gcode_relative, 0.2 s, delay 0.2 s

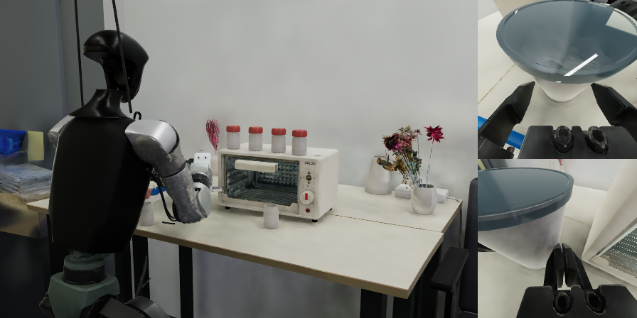R 368 11 67, 76 51 -40, 55 -83 0, 0. L 357 108 77, 32 -78 -54, -92 -38 0, 82. Camera -730 -816 412, 83 53 -18, 54 -84 0

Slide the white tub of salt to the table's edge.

T1 G91 G1 X-21.6 Y-17.9 Z0.2 A-0.3 B0.2 C3.3 S0.0
T2 G91 G1 X-21.0 Y-14.1 Z0.5 A-0.5 B0.2 C-1.5 S80.6
